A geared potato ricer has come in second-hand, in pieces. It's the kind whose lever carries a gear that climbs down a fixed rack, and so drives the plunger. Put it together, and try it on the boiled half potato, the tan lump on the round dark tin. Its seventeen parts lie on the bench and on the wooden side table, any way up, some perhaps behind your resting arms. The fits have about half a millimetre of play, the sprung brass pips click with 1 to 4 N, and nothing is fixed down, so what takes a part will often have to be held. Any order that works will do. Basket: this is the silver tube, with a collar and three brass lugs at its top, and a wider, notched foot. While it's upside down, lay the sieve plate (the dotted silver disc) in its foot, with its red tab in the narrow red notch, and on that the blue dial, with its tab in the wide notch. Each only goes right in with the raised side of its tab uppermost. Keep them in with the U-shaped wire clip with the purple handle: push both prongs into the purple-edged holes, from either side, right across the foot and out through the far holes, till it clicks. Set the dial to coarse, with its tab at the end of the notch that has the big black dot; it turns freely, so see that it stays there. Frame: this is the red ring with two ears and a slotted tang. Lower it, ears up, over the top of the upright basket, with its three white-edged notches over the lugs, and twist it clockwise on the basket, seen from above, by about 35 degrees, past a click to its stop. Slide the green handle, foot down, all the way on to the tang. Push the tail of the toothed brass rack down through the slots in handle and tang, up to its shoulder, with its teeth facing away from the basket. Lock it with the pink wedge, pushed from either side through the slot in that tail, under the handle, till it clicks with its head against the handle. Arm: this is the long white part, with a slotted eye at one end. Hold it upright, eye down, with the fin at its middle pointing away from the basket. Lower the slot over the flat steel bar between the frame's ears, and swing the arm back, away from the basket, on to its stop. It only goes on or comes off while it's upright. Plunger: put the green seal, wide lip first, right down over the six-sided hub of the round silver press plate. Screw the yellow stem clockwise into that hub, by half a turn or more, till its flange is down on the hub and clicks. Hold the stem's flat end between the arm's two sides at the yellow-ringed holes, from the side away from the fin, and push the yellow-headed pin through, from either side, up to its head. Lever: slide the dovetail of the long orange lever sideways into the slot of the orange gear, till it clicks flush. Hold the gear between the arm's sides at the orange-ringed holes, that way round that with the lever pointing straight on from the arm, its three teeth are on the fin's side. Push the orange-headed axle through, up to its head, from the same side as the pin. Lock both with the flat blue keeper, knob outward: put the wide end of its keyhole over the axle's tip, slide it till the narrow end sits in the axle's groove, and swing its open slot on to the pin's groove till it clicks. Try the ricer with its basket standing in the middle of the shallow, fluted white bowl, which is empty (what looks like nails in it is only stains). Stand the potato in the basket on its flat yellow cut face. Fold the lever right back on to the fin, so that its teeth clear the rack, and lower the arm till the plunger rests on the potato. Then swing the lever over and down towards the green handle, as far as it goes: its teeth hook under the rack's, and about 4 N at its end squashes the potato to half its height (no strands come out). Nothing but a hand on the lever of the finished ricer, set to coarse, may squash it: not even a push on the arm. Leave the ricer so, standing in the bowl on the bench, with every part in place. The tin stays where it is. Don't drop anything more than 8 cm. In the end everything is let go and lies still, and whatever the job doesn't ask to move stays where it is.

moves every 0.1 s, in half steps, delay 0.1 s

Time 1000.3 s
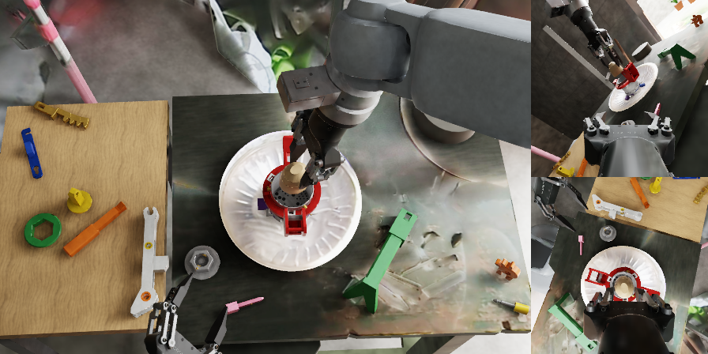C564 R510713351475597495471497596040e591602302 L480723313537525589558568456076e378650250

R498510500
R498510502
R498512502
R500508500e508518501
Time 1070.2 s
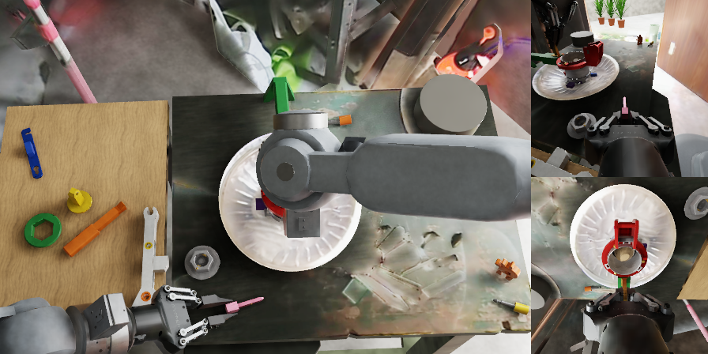C564 R508718365497586552400499496008e591621305 L488740310577557529533504406011e376627261

L500500500500500500490
L498500502500500500490
L498500502500500500490
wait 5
L498478502
L500458500
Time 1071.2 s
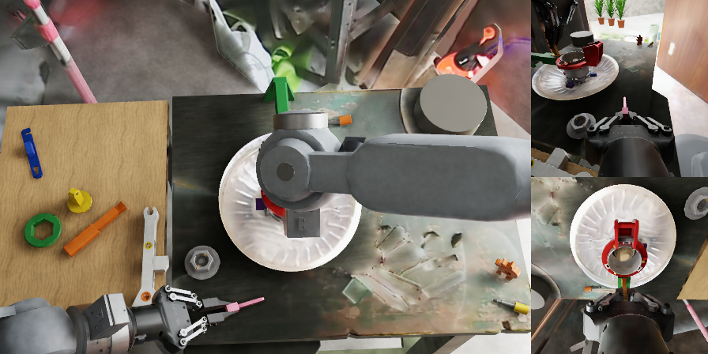C564 R508718365497586552400499496008e591621305 L487739310577558529532504405011e376626258

L483438512500502498490
L464432522500506498490
L449446542502504498490
L447462548502504498490
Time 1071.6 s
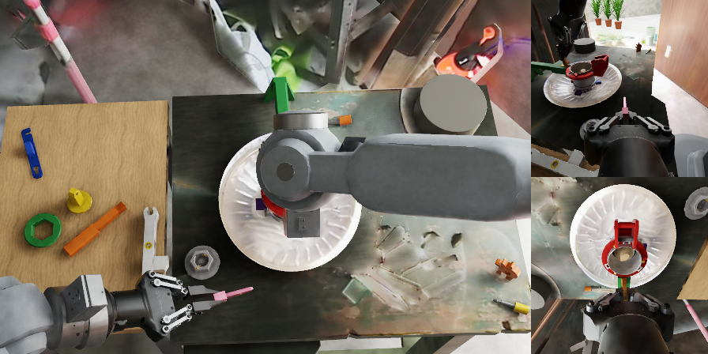C564 R508718365497586552400499496008e591621305 L482727313578557526529503404011e373622250

L447472546502504500490
L450474554502504500490
L452476558502504500490
L455478562502504500490
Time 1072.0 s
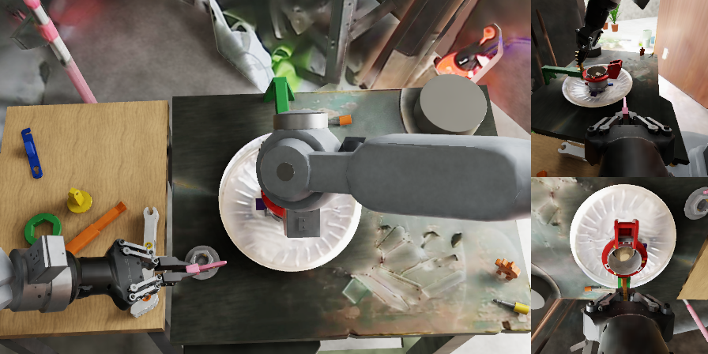C564 R508718365497586552400499496008e591621305 L472722322580556523526503403011e372621248

L463482565502506498490
L468486572502506498490
L470490572502506500490
L482496575500506500490
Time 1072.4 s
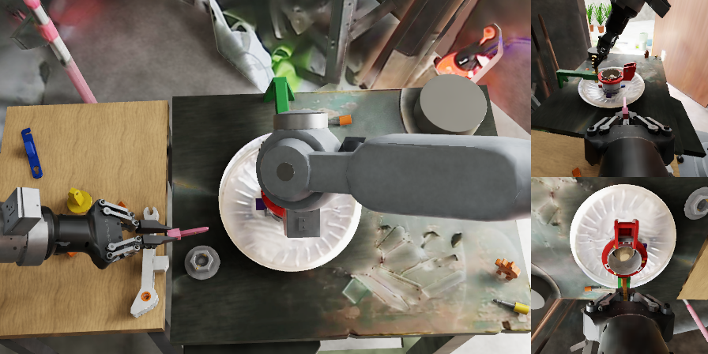C564 R508718365497586552400499496008e591621305 L466719335582554519521502402012e375622256

L495502577500506500490
L499506575502506500490
L508516568502506500490
L522522564500506500490
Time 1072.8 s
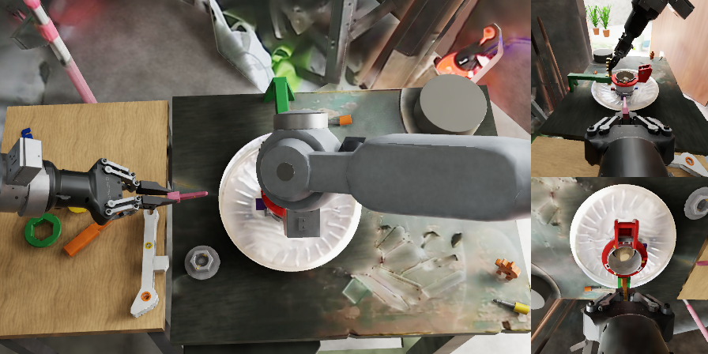C564 R508718365497586552400499496008e591621305 L467719349583553515516503401012e381623270

L531524559500506500490
L536528550500506500490
L543532541500506498490
L547532537500506498490
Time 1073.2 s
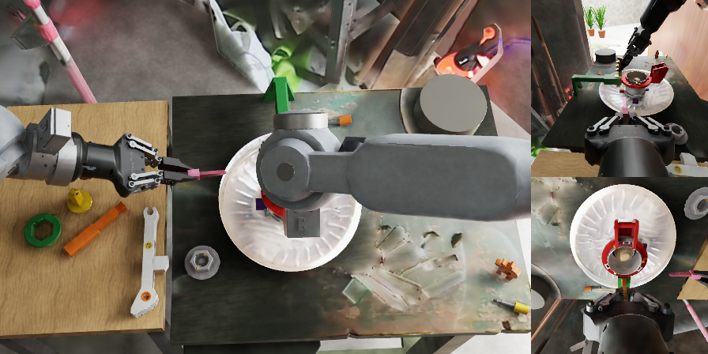C564 R508718365497586552400499496008e591621305 L476724359585552511511502401012e390627283

L544530529
L539522520502504500490
L534516512
L525514509
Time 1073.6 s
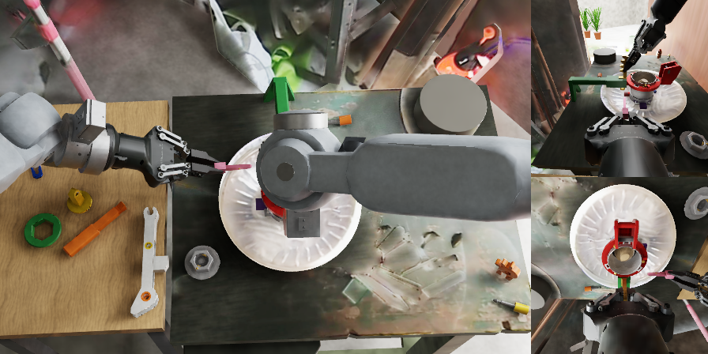C564 R508718365497586552400499496008e591621305 L484729363585552508508503400012e397631291

L521510508
L519506504
L516502502
L514502498498502500490
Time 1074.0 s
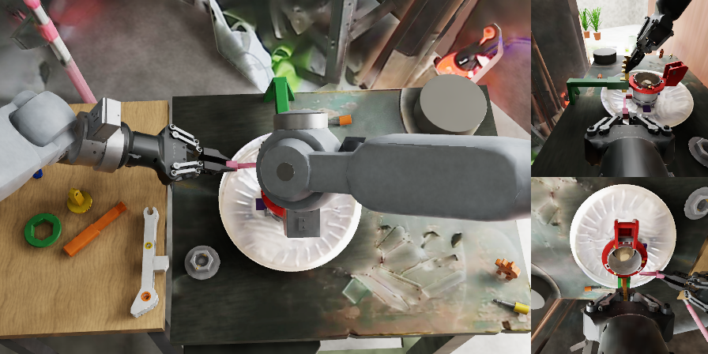C564 R508718365497586552400499496008e591621305 L488730365585552509508503400012e399633293

L516502498
L514502500e502510500
L512502501e500510498
L510500499
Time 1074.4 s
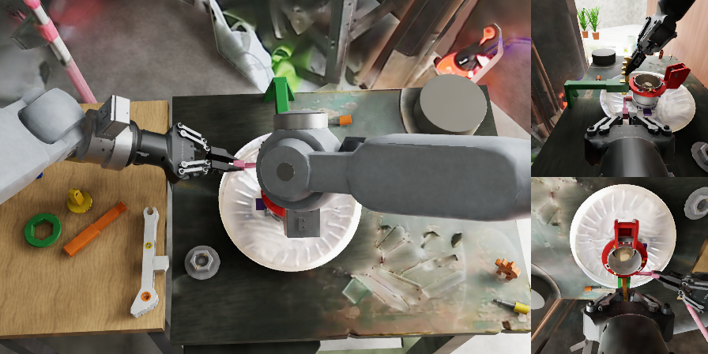C564 R508718365497586552400499496008e591621305 L491730365585552507507502400012e400634293

L506500497
L505502495
L504502498
hold
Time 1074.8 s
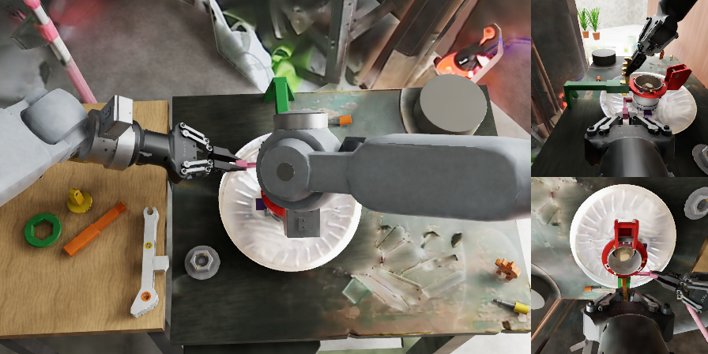C564 R508718365497586552400499496008e591621305 L491730365585552508508502400012e400635293

hold
L506500499499502494490
L512500501501502488490
L510502503501500492490
L508502503
L514498502
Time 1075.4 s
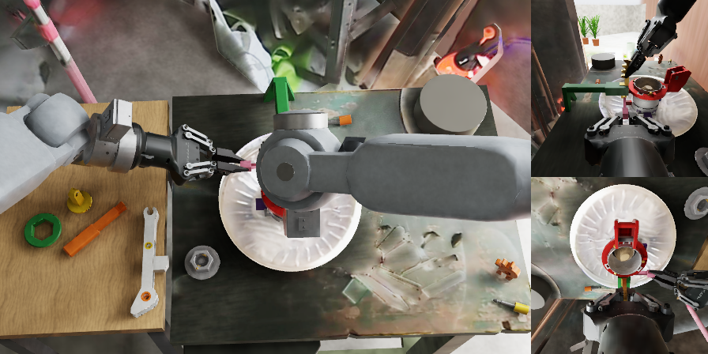C564 R508718365497586552400499496008e591621305 L493730365588547507507502400012e402637294

L514500502
L514500500
L514498500
L516498500
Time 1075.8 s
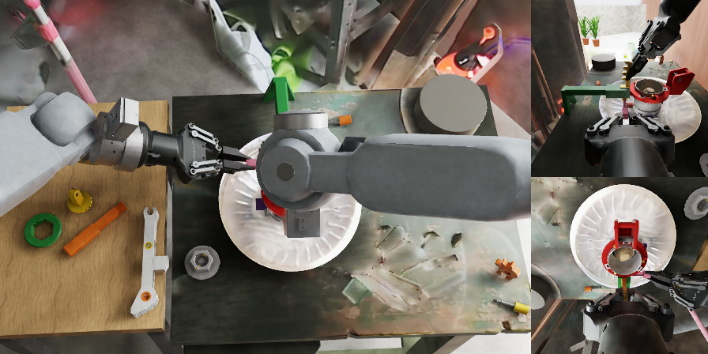C564 R508718365497586552400499496008e591621305 L496730365588547507507502400012e403637295

L518498500
L518498500
L518496500
L518496500
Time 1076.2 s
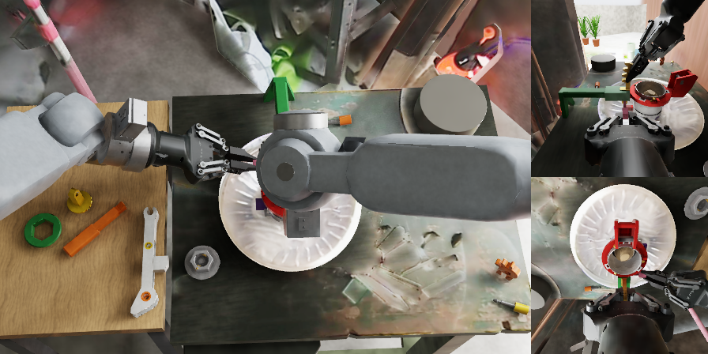C564 R508718365497586552400499496008e591621305 L499730365588547507507502400012e403637295

L518496500
L516498500
L516498500
L516498500
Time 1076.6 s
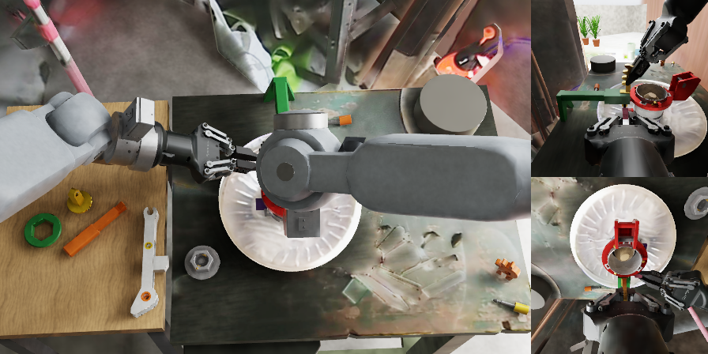C564 R508718365497586552400499496008e591621305 L501730365588547507507502400012e404637296

L514498500
L512498501
L514498500
L508498499
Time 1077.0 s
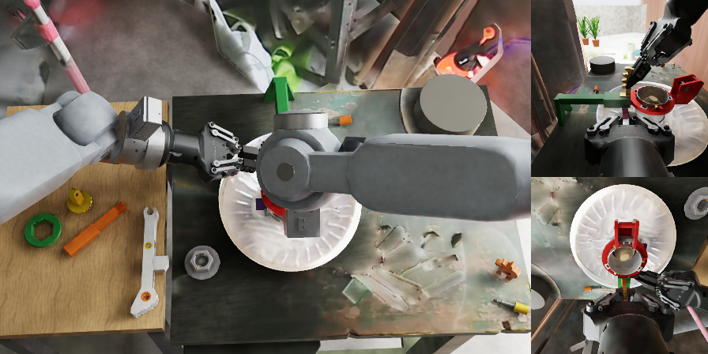C564 R508718365497586552400499496008e591621305 L503730365588547507507502400012e405637297

L504500500
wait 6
R498500500500500500514 L502500500500500500514
R498500500500500500511 L502500500500500500511
R498498500502498500509 L502500500500502500509
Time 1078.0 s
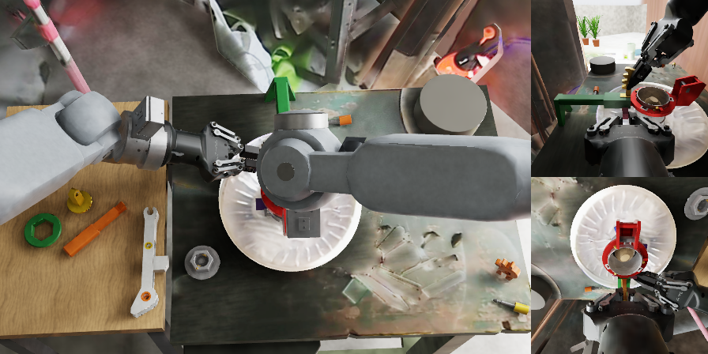C564 R508719364497586551400499496016e591621305 L504730365588547507507502400020e405637297

R499490508
R499490508
R501490510 L496498500
R501490510
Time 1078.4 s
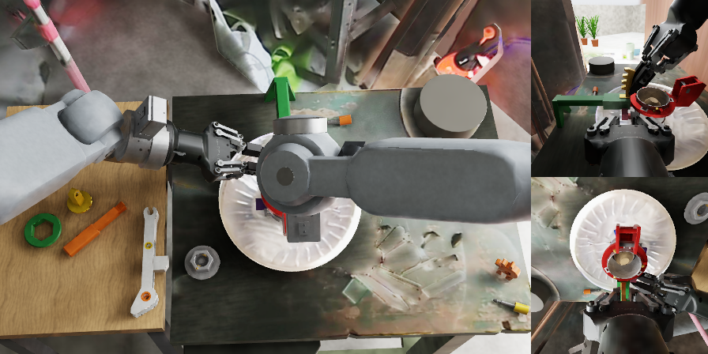C564 R508720363497586551400499495017e591621305 L504730365588547506506502400022e405637297

R500478502 L480490498
R499468494 L462480498
R500452480 L445470496507502505500
R501442474e523490493 L444468488514508513500
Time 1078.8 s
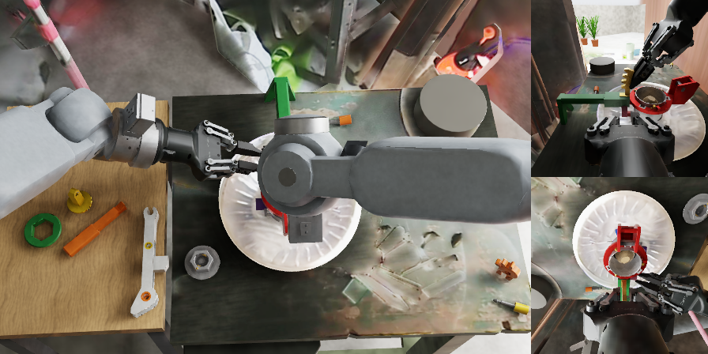C564 R509715361497586551400500495017e592620304 L498727365587548506505504400022e402634295

R496458484e517498494 L458472483520514518500
R493482495 L473480479525516521500
R498496498 L481484474525518521500
R498496500 L478484470523520522500
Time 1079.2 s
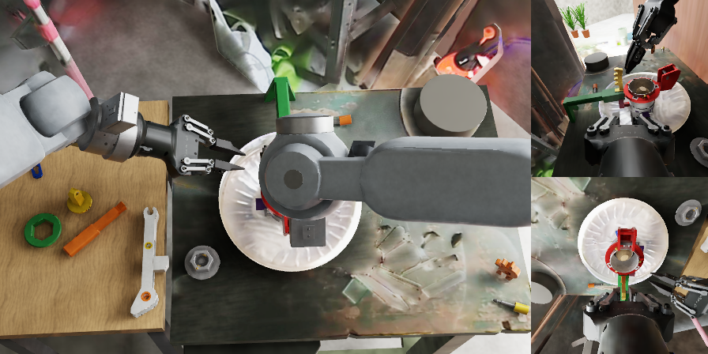C564 R508710359497585552400499495017e594619303 L490723362580560507493520402022e396626291

R498496502 L476486471521522522500
R498496502 L474486471521522522500
R498496502 L472490471521522522506
R500496502 L472492469521522522506
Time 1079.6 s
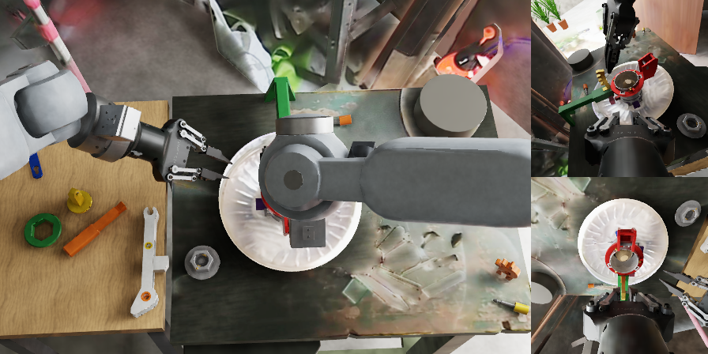C564 R508710359497585552400499495018e594619303 L485721356569572505473532409023e392619287

L472492469519524522507
L470494467516524520500
L468496469516524520500e481490476
L466500468517526522500
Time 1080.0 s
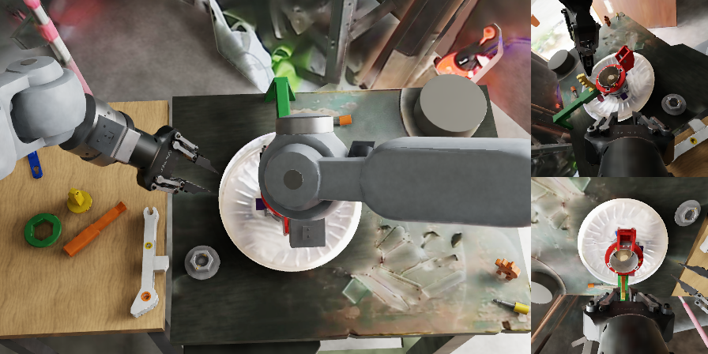C564 R508710359497585552400499495018e594619303 L477721351558582504452538421029e389615283

L472498469514528520500
L472500467514528520500
L466506466513528523500
L468506465510528521500
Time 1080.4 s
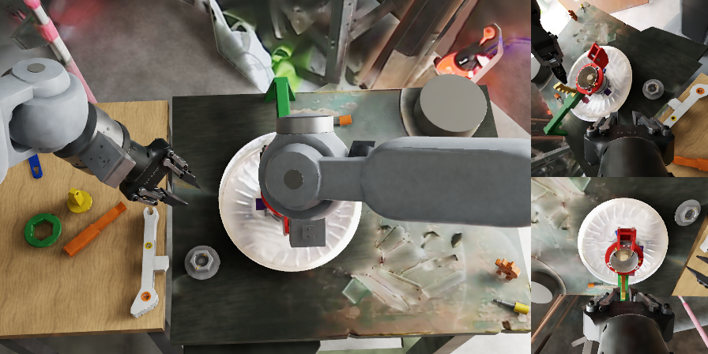C564 R508710359497585552400499495018e594619303 L471722345544590504432536436029e387612279

L470508469510530521500
L468510469510530521500
L472510467508530521500
L470512469507530521500
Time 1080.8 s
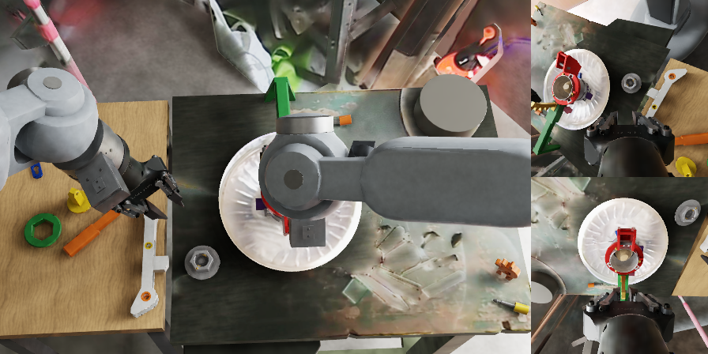C564 R508710359497585552400499495018e594619303 L464724340530595503415528456029e386611278

L472514471505530522500
L475516473504530520500
L486510482501520512500
L488510483501516512500
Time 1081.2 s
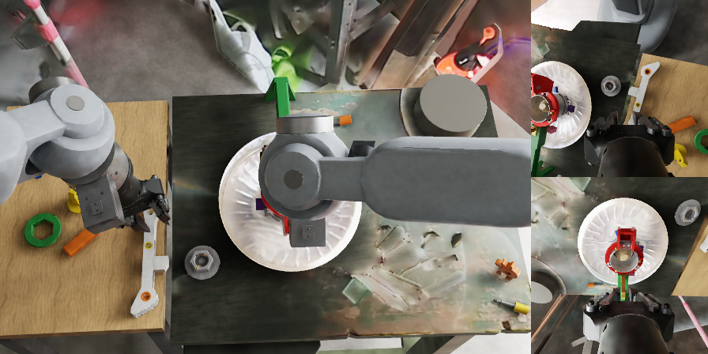C564 R508710359497585552400499495018e594619303 L459726335518598501405518473029e387609279

L484510488502520514500
L488510483499520512500
L491506491501512508500
L491506493501510506500
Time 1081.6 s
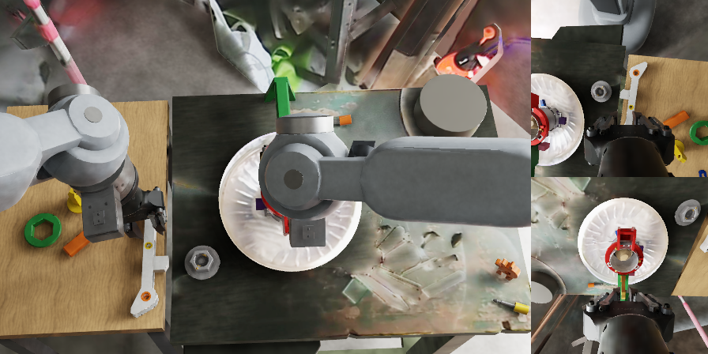C564 R508710359497585552400499495018e594619303 L457728333510599501402510485029e389609281

L491506491501510508500
L491506491499512508500
L493506491499512508500
L489506493501512508500
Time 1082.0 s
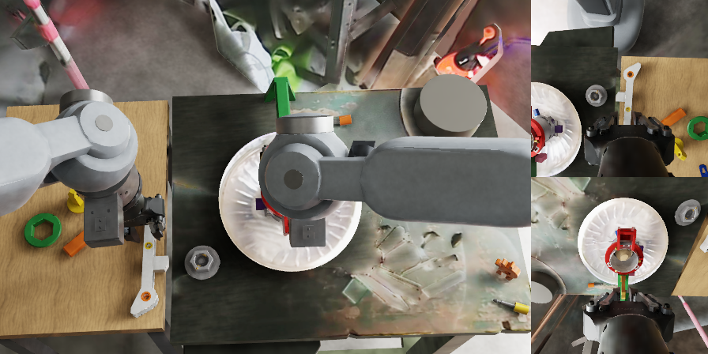C564 R508710359497585552400499495018e594619303 L455729332505600500400505492029e390608283

L491506493501510506500
L495504493
L498502496
L498502496
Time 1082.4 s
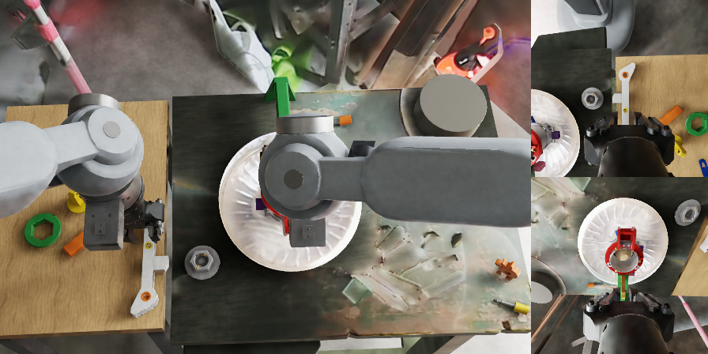C564 R508710359497585552400499495018e594619303 L454730332503600501400503497029e390608283

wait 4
L500516498
L500528498
L500526500
L500520502
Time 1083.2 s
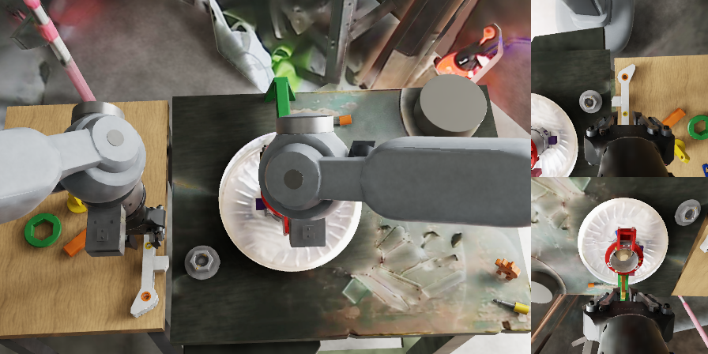C564 R508710359497585552400499495018e594619303 L454734330502600500400502497029e391609284

L500518504
L500518502
L498510504
L498508504
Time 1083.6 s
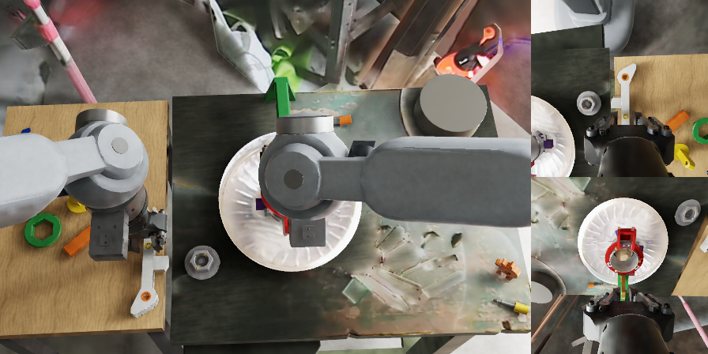C564 R508710359497585552400499495018e594619303 L454737330502600500400502497029e392611286

L500510504
L500512502e509496511
L500510504e509496511
L499506506
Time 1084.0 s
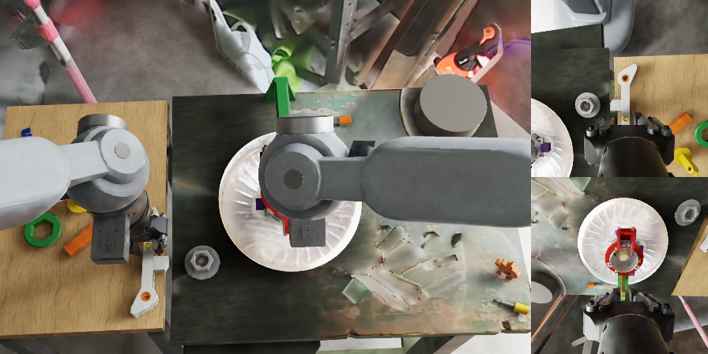C564 R508710359497585552400499495018e594619303 L454739330502600500400502497029e393611286

L501504506
L500504504
L500502504
L500500504500498500471
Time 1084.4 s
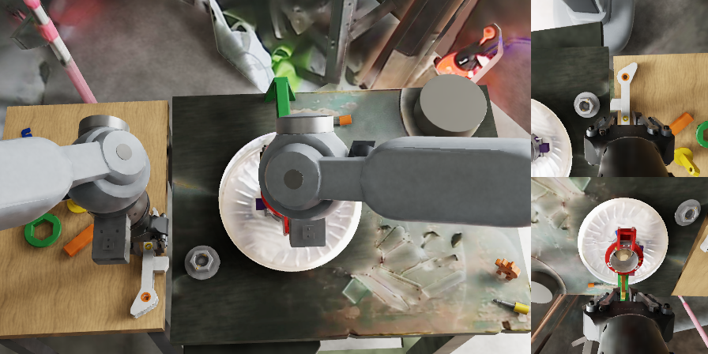C564 R508710359497585552400499495018e594619303 L454740330502600500400502497029e393611287

L500500504500500500471
L498500504500500500480
L498500504500500500485
L498500504500498502485
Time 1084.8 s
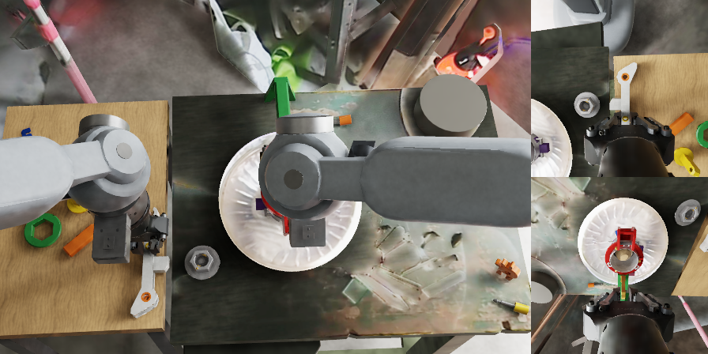C564 R508710359497585552400499495018e594619303 L454740330502600500400502497016e393611287

L498500504500498502485
L500500504
hold
hold
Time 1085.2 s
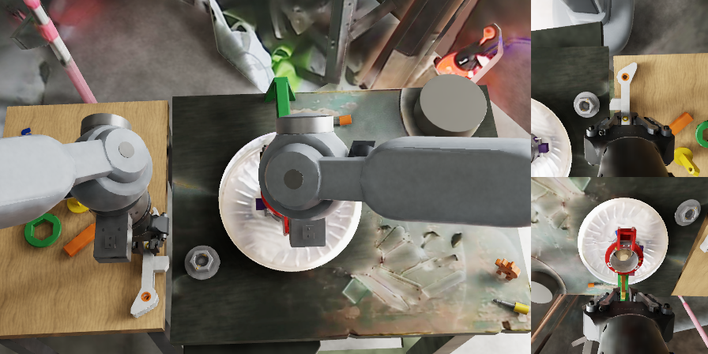C564 R508710359497585552400499495018e596620303 L454740331501600500400501497016e393610287

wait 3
R502494500500510514500 L500476500
R504486500501520526500 L500452498
R505486495501524530500 L513436509507490495490
R501486492500522532500 L526434515513478490490
R503486492498522532500 L519458508509486493490
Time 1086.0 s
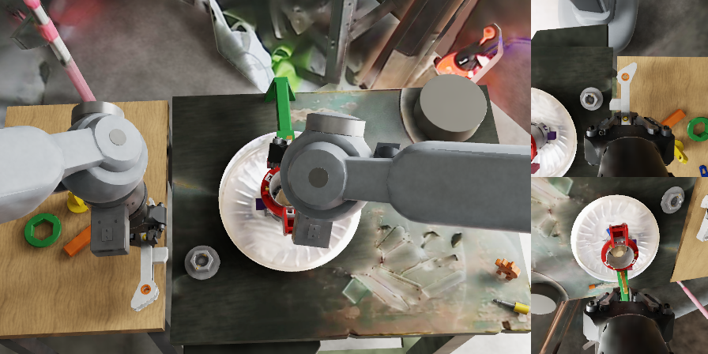C564 R509707359488583554403479510018e603623300 L456729332504600504401504488016e391608284

R507484495498522532500 L508484501
R503484494498522532506
R505484491498522532506
R505484491496520533505e545544469
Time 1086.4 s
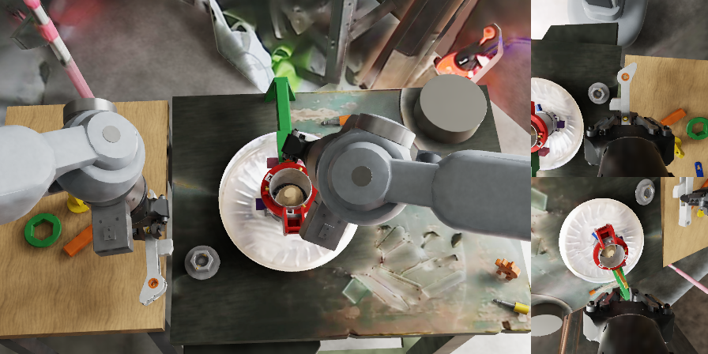C564 R510703359478580556413458526022e612628295 L457728332505600505401506487016e389607282

R507484493496520531500e542548465
R507484493494522533500
R505484491494520533500
R507484495494520533500
